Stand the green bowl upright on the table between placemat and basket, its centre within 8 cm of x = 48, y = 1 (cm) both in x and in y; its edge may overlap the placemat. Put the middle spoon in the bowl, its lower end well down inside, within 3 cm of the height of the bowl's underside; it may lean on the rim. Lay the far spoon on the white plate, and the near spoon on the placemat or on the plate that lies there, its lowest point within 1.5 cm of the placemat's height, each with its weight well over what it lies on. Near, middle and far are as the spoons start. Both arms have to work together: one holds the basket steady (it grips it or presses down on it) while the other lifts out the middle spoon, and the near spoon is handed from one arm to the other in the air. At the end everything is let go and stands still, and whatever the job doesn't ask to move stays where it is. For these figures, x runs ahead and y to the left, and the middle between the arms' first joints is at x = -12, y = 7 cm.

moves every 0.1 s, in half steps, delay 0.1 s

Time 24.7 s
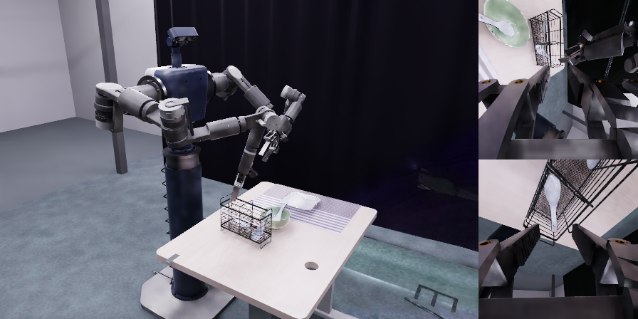C520 R493654570469595501489497401051e448582535 L524627607447557438462418457030e564617732

hold
R498512500500500500475
R498524502500500500475
R498528504500500500484
R498528504
R496530502
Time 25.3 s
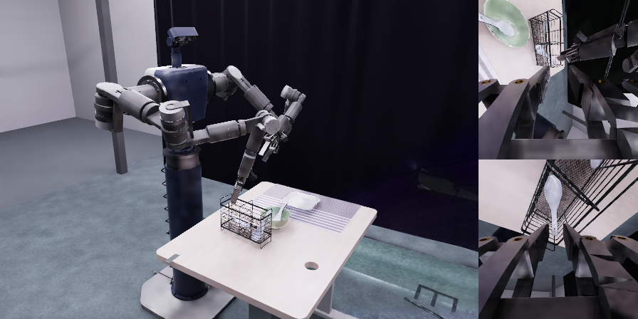C520 R493659570469595501489497401024e447584536 L524627607447557438462418457030e564617732

R494528502
R494528502
R494528502
R494528502502498502500
R496524502
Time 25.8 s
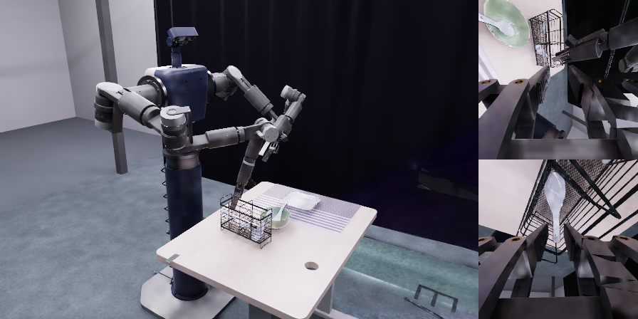C520 R492666571469595501490497401025e446588536 L524627607447557438462418457030e564617732

R494524502
R492526502
R490528502
R490528502
R492520500
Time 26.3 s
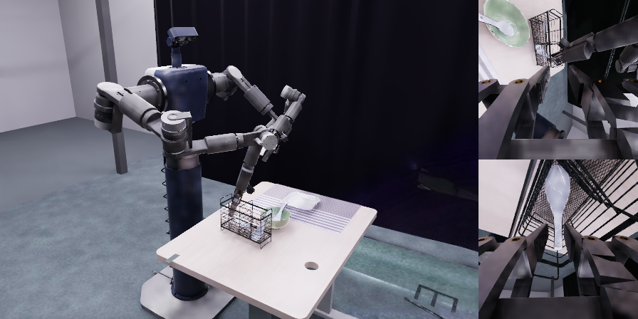C520 R491673572468595501491498400025e445591536 L524627607447557438462418457030e564617732

R496514500
R498510500
R498506500500500500476
R498500500500500500476
R498500500500500500484
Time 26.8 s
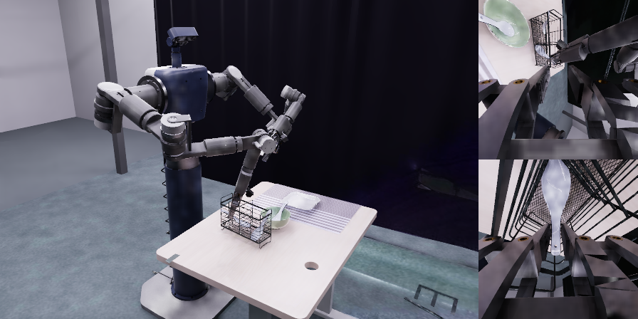C520 R490676572468595501491498400017e445593536 L524627607447557438462418457030e564617732

R500500500500500500484
R500500500500500500484
R504490500501500514490
R510482498503500528490
R508456502501502516490
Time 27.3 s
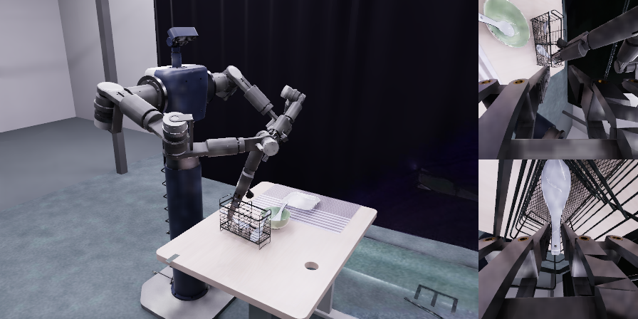C520 R489675570461592502491498400017e447592538 L524627607447557438462418457030e564617732

R500434508
R498420500
R502412498
R504410496
R504406498
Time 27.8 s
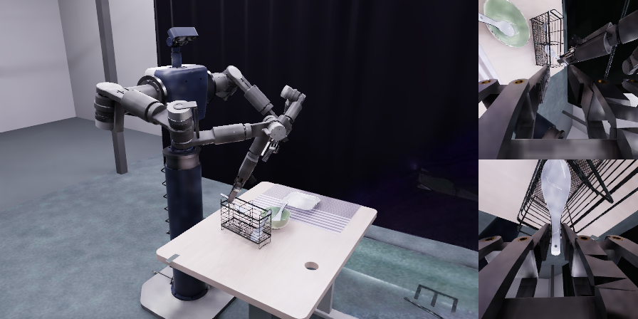C520 R489657572457590502491498400017e452583541 L524627607447557438462418457030e564617732

R504408498
R506410498
R504446500
R504484500
hold
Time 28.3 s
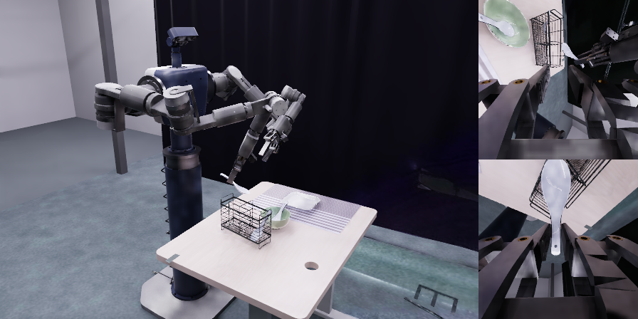C520 R490637571457590502491498400017e452573541 L524627607447557438462418457030e564617732

hold
R502502500e500500500
R508506500498506496490e498500498
R514510499494512492490e494500492
R522516497493516488490e491500488
R528520497493520484490e487500481
R532520499493526482490e483500477
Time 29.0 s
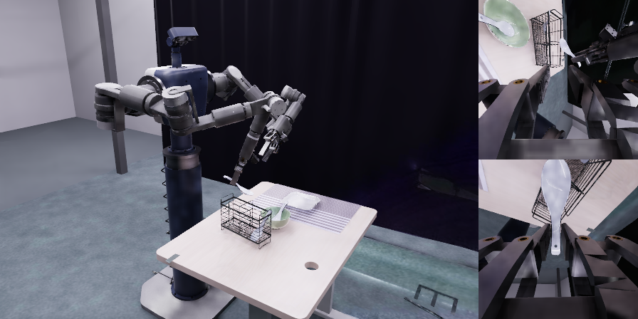C520 R494640572465593502480495402017e451573539 L524627607447557438462418457030e564617732

R536520500493530480490e481502475
R540520502495532476490e477502471
R542518506497536476490e473502469
R544516508499540476490e473500469
R542512512503540474490e471500469
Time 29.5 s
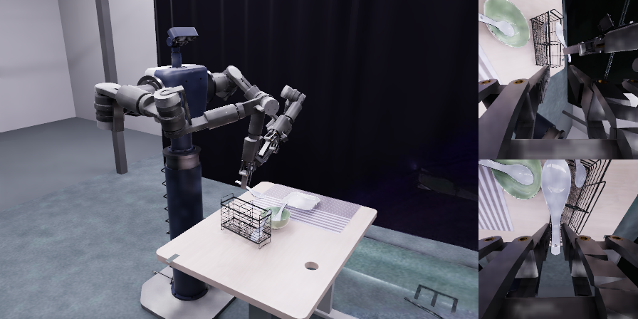C520 R504645573484599505452497412017e447573533 L524627607447557438462418457030e564617732

R541508516505542474490e467502466
R537506520509542476490e469500469
R533500524513540479490e467500470
R529496525515540481490e467500470
R525492529519540483490e467500472
